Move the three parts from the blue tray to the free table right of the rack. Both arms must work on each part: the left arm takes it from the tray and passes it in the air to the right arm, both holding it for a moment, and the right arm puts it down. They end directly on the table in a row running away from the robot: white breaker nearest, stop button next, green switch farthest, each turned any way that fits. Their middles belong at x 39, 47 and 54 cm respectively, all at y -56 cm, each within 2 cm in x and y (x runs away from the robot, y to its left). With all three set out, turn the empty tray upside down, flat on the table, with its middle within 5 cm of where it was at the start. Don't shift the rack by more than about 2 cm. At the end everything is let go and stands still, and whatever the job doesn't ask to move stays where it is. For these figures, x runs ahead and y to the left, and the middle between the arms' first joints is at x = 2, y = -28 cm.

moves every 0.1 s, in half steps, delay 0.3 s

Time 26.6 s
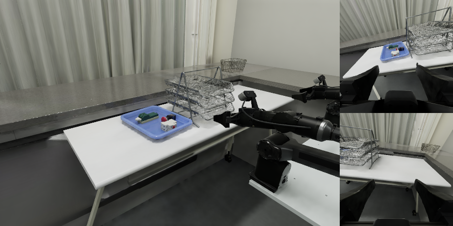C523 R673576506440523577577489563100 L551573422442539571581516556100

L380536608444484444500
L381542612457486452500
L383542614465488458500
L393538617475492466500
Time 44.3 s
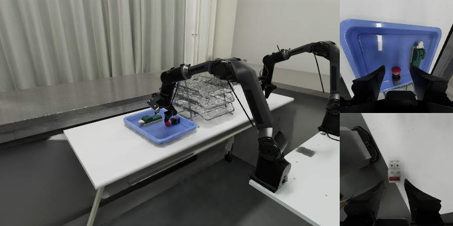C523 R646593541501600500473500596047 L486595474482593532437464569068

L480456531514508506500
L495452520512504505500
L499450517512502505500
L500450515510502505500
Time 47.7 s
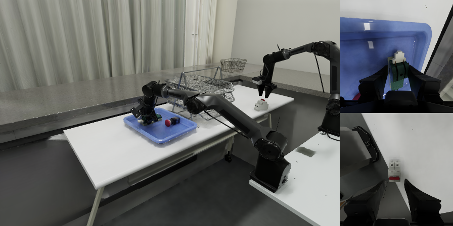C523 R646592541501600500473500596047 L470607490481588543440455566051

R488488495503498503500 L505504496
R475478493505496509500 L508496493
R440446480511492522500 L515472479
R407422469516488533500 L520446467
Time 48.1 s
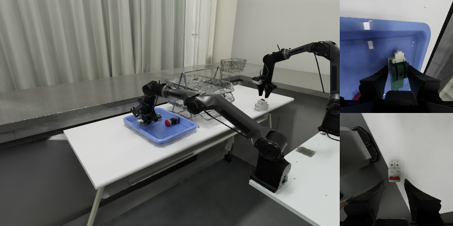C523 R646592541500600500473500596047 L470607490480588543441455566050

R379398457517484543500 L524420455498498501480
R364388450519484549500 L523396450501496504481
R359382448515484552500 L527358442505492511481
R359380446514486554500 L536336437506490515481
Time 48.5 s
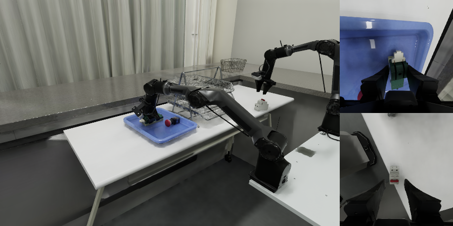C523 R636581537487599506468490594047 L475605486484591539439460568046

R359374446511486557517 L555330432508488519490
R358372444509486558517 L569334430508488519490
R358366442505486561509 L586346439509492522490
R359364439504486562500 L600356452511496524490
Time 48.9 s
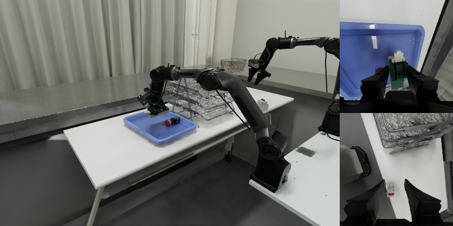C523 R615563527463592510463476590055 L483583477479590539439457567046

R360366437499486561500 L615366474514504527490
R362370436497486559500 L620374490517508528490
R382390447494488552500 L621386521521514529490
R402406458495492545500 L619396544523520529490
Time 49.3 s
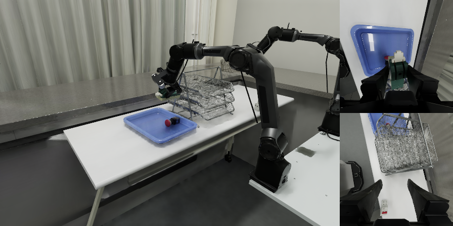C523 R596543518438579507463464585063 L501559468469585542444448564046

R432434474496498535500 L615412579524526526490
R455452490497502526500 L609426601523528522490
R468462497498504521500 L605446623522530518490
R473464500497504520500 L601454637522530517490
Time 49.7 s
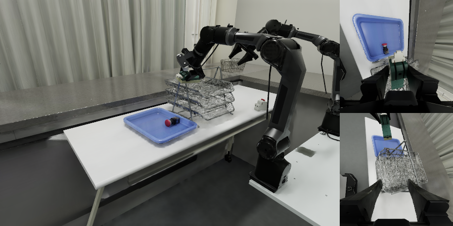C523 R582532509426567500462459583063 L524541473464575555459434564046

R475466499499504519500 L585468633519528515490
R475466499499504519500 L574484624516524512490
R475466499499504519500 L544492591511514509490
R480470502499504517500 L519490565511508509490
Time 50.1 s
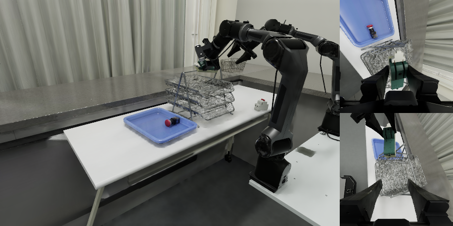C523 R581532509425567499463459583063 L545534491471568567476427564046

R484478503500504513500 L497484540511502507490
R490486503500502508500 L487480527511500507490
R496494501 L484480523511498507490
L483482522511498507490
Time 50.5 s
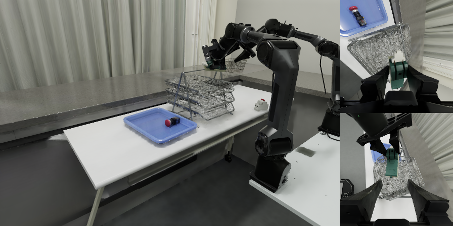C523 R578529509421562500467457584063 L553536500476568569481427565046

L483482522511498507490
L484482523511500507490
L487484519508500506490
L491490511506500505490
